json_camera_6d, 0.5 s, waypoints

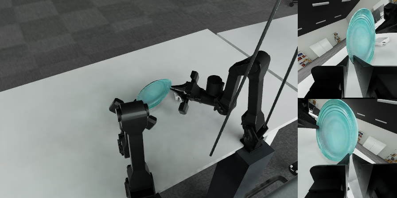R 106 -46 1151, -90 -26 35, 35 -91 23, 6. L -53 14 1082, 13 -66 74, 86 45 25, 9. Camera 871, 0 -72 -70
{"right": {"position": [0.106, -0.046, 1.151], "rotation": [-0.259, -0.330, -0.908, 0.354, -0.907, 0.229], "gripper": 0.006}, "left": {"position": [-0.053, 0.014, 1.082], "rotation": [0.495, -0.603, -0.626, 0.859, 0.449, 0.247], "gripper": 0.009}}

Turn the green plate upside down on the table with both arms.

{"right": {"position": [0.103, -0.046, 1.147], "rotation": [-0.272, -0.256, -0.928, 0.326, -0.932, 0.161], "gripper": 0.003}, "left": {"position": [-0.050, 0.015, 1.082], "rotation": [0.560, -0.563, -0.608, 0.816, 0.503, 0.285], "gripper": 0.004}}
